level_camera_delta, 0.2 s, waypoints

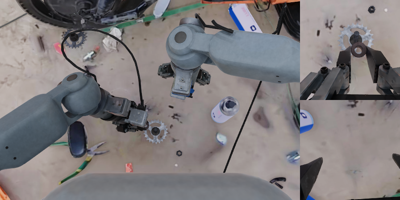R 99 1035 273, 5 100 1, -98 5 21, 101. L -15 1077 145, 51 85 -14, -25 0 -97, 21. Camera 1189, 0 98 20, 100 0 0

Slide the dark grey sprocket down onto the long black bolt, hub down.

R500500500500500500501 L525498493500500499479
